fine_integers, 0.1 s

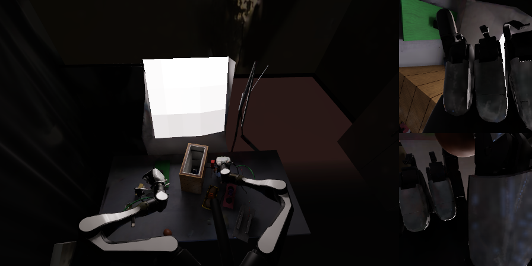R 528 -68 57, 8 32 -94, -97 23 0, 43, tips 16 104 75, 17 36 80, 19 75 9, 38 72 0, 53 70 -9. L 340 355 201, 0 45 -90, 100 -6 -2, 54, tips 27 -114 71, 28 -35 74, 21 -77 4, 37 -74 -6, 52 -73 -17. Camera -126 69 1165, 67 -1 -74, 0 -100 1
52840,-6769,5749,-17682,22420,3000,4302,1644,10391,7472,1747,3565,8043,1891,7532,941,3765,7243,-41,5291,7017,-866,34030,35540,20110,-20190,-19000,-4509,5354,2668,-11391,7103,2771,-3480,7442,2097,-7682,372,3717,-7398,-624,5243,-7288,-1732

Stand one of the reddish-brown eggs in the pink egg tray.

50828,-9276,11446,-18752,22495,1884,2883,1640,10422,7476,1745,3544,8048,1891,7532,940,3765,7243,-41,5292,7018,-864,34030,35536,20108,-20187,-19001,-4510,6021,2674,-11350,7100,2773,-3493,7440,2096,-7682,370,3717,-7398,-624,5243,-7288,-1732
